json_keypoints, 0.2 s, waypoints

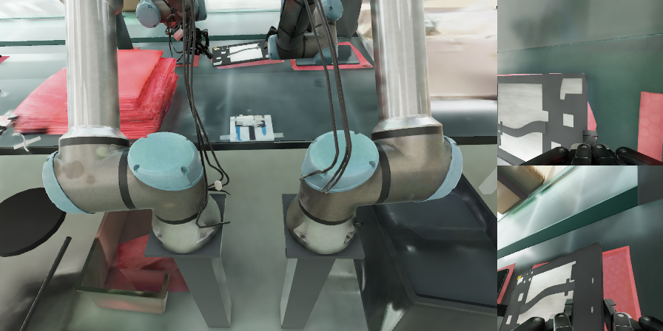R 774 -62 42, 50 59 -64, 16 -79 -60, 37. L 765 184 20, 6 -61 -79, -7 79 -61, 0. Camera -343 -10 565, 68 3 -74, 2 -100 -2
{"right": {"points": [714.5, -132.2, 118.8, 769.4, -39.5, 58.8, 778.5, -84.3, 25.0]}, "left": {"points": [757.8, 257.0, 115.0, 764.2, 191.6, 14.1, 765.6, 175.8, 26.3]}}

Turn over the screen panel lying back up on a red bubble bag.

{"right": {"points": [719.7, -134.3, 125.3, 774.6, -38.8, 70.1, 778.1, -79.5, 31.6]}, "left": {"points": [757.3, 257.0, 114.8, 764.0, 191.4, 14.0, 765.7, 175.7, 26.3]}}
